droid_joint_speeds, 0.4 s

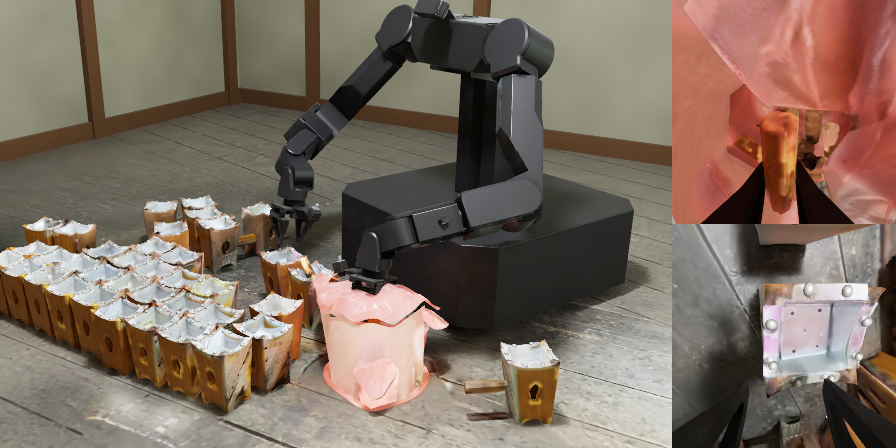R joints -30 31 50 -83 -15 51 62, 397 -180 170, 19 3 -98, 98 3 19, 56. L joints 26 -25 -40 71 8 -39 -63, 434 215 123, 22 9 -97, -92 -32 -24, 22. Camera 1383 1485 916, -53 -78 -34, -83 56 0

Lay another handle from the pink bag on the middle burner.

[-0.06, 0.04, 0.01, 0.06, 0.20, 0.04, -0.22, 0.44, -0.10, 0.00, 0.11, 0.43, 0.22, 0.01, -0.46, 1.00]
